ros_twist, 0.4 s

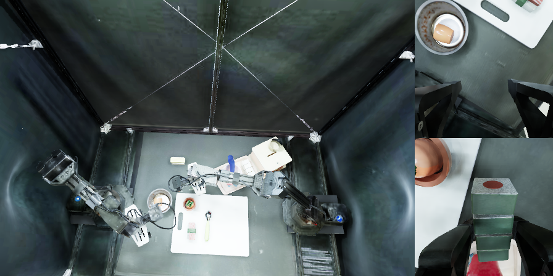R 115 52 69, 0 -3 -100, 94 33 -1, 38. L -102 267 174, 9 -16 -98, -87 -49 0, 58. Camera -189 37 1257, 42 -2 -91, 3 -100 3

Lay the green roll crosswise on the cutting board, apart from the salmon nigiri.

right_twist: {linear: {x: -0.193, y: -0.152, z: 0.048}, angular: {x: -0.01, y: -0.01, z: 1.05}}
right_gripper: {position: 0.022}
left_twist: {linear: {x: 0.000, y: 0.000, z: 0.000}, angular: {x: 0.00, y: 0.00, z: 0.00}}
left_gripper: {position: 0.059}
